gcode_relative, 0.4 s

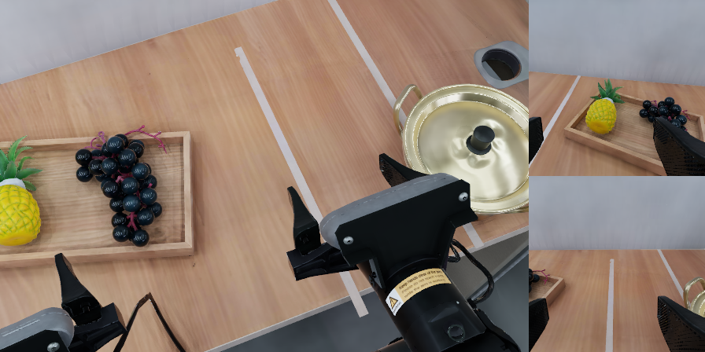R 182 -149 148, 94 2 -33, 3 -100 2, 92. L 180 166 153, 96 7 -28, 9 -99 6, 92. Camera -30 8 654, 43 -16 -89, -34 -94 0

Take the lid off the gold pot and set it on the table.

T1 G91 G1 X2.6 Y-26.1 Z8.8 A0.0 B8.9 C-8.0 S51.2
